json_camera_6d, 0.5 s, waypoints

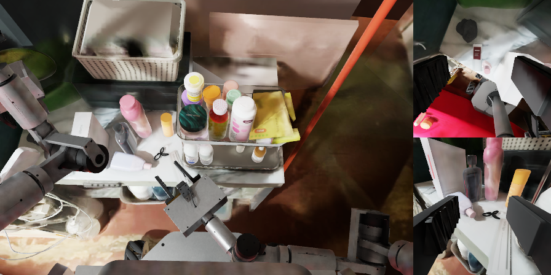R -104 101 868, -63 -61 48, 76 -60 24, 55. L -441 -57 774, -6 33 94, 88 -43 21, 72. Camera 933, 0 -37 -93
{"right": {"position": [-0.104, 0.101, 0.868], "rotation": [-0.143, -0.512, -0.847, 0.760, -0.605, 0.238], "gripper": 0.055}, "left": {"position": [-0.441, -0.057, 0.774], "rotation": [-0.479, -0.837, 0.266, 0.876, -0.434, 0.211], "gripper": 0.072}}

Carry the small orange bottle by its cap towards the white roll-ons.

{"right": {"position": [-0.103, 0.101, 0.867], "rotation": [-0.142, -0.513, -0.847, 0.765, -0.599, 0.235], "gripper": 0.055}, "left": {"position": [-0.347, -0.123, 0.800], "rotation": [0.232, -0.958, 0.171, 0.972, 0.233, -0.017], "gripper": 0.072}}
